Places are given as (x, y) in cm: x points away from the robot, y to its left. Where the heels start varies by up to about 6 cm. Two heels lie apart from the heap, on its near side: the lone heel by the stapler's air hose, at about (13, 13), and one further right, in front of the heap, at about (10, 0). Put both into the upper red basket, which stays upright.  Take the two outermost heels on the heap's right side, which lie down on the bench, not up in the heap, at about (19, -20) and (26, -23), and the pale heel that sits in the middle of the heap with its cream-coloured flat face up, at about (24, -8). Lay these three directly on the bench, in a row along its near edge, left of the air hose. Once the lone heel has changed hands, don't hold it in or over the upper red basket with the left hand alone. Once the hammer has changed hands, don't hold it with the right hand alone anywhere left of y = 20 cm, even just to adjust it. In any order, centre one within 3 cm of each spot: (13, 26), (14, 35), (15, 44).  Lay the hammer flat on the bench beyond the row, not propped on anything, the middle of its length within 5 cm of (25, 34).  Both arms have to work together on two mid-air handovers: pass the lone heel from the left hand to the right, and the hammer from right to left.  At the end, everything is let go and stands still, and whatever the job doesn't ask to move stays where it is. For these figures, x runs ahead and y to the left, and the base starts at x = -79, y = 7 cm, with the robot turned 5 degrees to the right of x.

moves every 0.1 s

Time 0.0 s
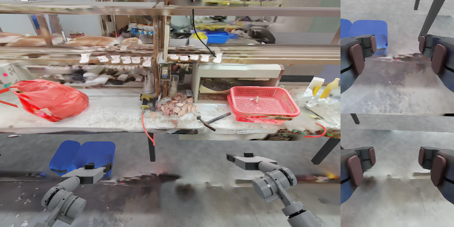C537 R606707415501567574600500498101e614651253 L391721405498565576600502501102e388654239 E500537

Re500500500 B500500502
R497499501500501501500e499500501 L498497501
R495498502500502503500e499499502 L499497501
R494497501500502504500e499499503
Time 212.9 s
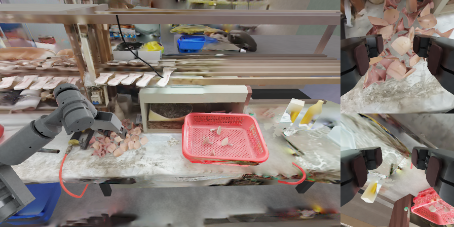C536 R694620342502593537416521450073e687588261 L428655410501587550599507486075e372606314 E500537

L500503500
L500503500
L500503500
L500502500
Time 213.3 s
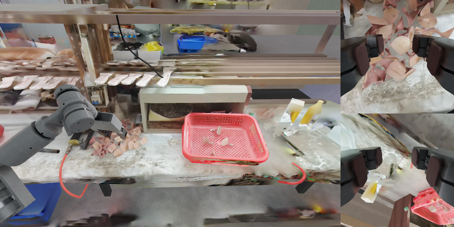C536 R694620342502593537416521450073e687588261 L428656410501586550599507485075e372607313 E500537

L500502500
L500503500
L501503500
L500503500
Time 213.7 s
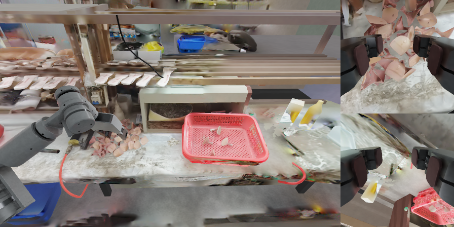C536 R694620342502593537416521450073e687588261 L428657410502586550599507485076e372607313 E500537

hold
hold
hold
hold
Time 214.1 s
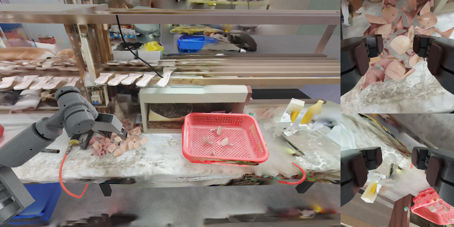C536 R694620342502593537416521450073e687588261 L428657410502586550599507485075e372607313 E500537

hold
hold
hold
hold
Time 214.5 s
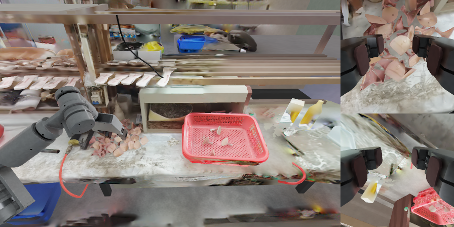C536 R694620342502593537416521450073e687588261 L428657410502586550599507485075e372607313 E500537

hold
hold
hold
hold
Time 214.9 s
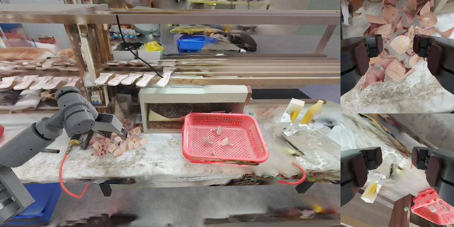C536 R694620342502593537416521450073e687588261 L428657410502586550599507485076e372607313 E500537

hold
hold
hold
hold
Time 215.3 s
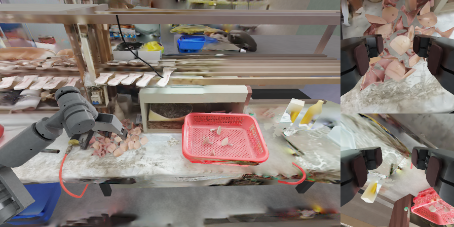C536 R694620342502593537416521450073e687588261 L428657410502586550599507485075e372607313 E500537

hold
hold
hold
hold
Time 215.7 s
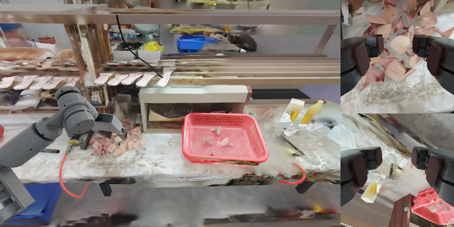C536 R694620342502593537416521450073e687588261 L428657410502586550599507485075e372607313 E500537

hold
hold
hold
hold
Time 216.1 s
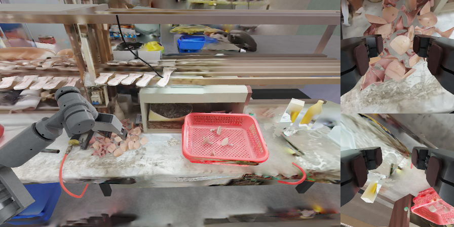C536 R694620342502593537416521450073e687588261 L428657410502586550599507485076e372607313 E500537

hold
hold
hold
hold
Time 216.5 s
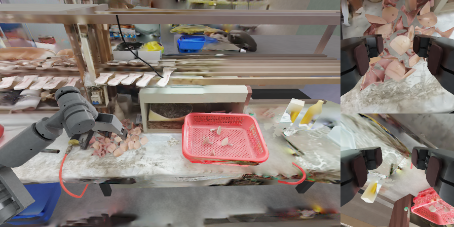C536 R694620342502593537416521450073e687588261 L428657410502586550599507485075e372607313 E500537

hold
hold
hold
hold
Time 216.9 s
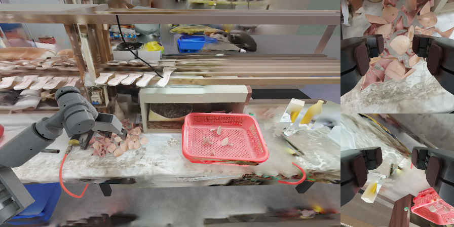C536 R694620342502593537416521450073e687588261 L428657410502586550599507485075e372607313 E500537

hold
hold
hold
hold
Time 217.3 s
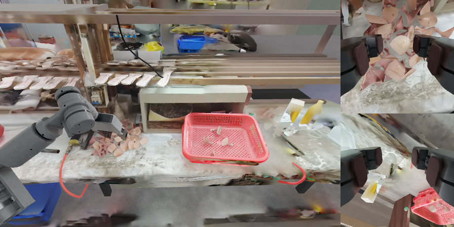C536 R694620342502593537416521450073e687588261 L428657410502586550599507485076e372607313 E500537

hold
hold
hold
hold
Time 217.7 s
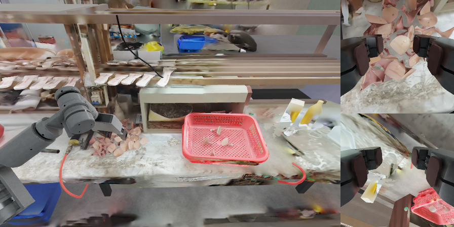C536 R694620342502593537416521450073e687588261 L428657410502586550599507485075e372607313 E500537

hold
hold
hold
hold
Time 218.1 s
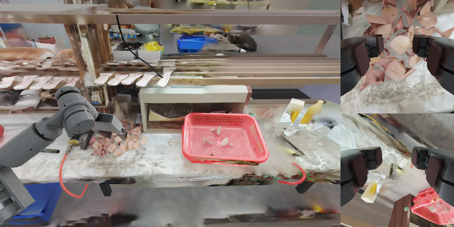C536 R694620342502593537416521450073e687588261 L428657410502586550599507485075e372607313 E500537

hold
hold
hold
hold
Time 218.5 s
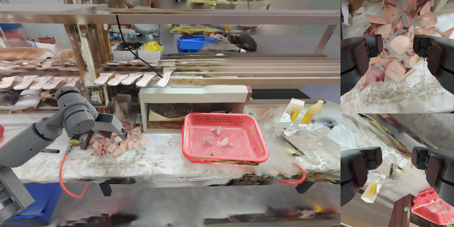C536 R694620342502593537416521450073e687588261 L428657410502586550599507485076e372607313 E500537

hold
hold
hold
hold
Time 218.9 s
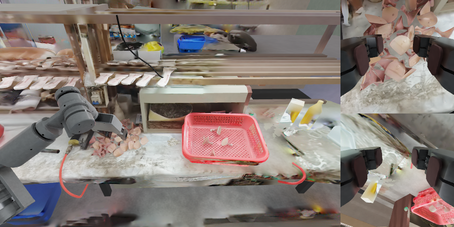C536 R694620342502593537416521450073e687588261 L428657410502586550599507485075e372607313 E500537

hold
hold
hold
hold
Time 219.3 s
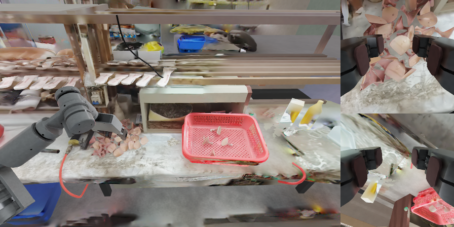C536 R694620342502593537416521450073e687588261 L428657410502586550599507485075e372607313 E500537

hold
hold
hold
hold
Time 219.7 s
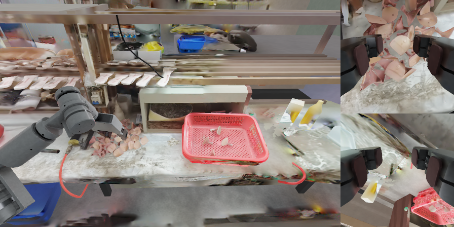C536 R694620342502593537416521450073e687588261 L428657410502586550599507485076e372607313 E500537

hold
hold
hold
hold
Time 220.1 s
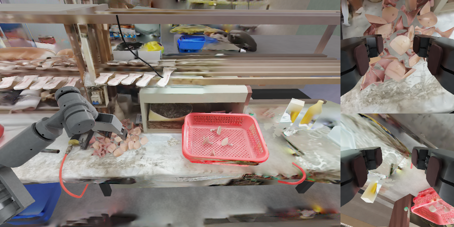C536 R694620342502593537416521450073e687588261 L428657410502586550599507485075e372607313 E500537

hold
hold
hold
hold
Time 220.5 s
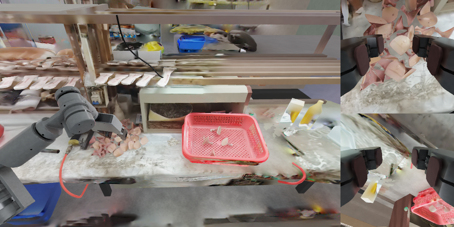C536 R694620342502593537416521450073e687588261 L428657410502586550599507485075e372607313 E500537

hold
hold
hold
hold
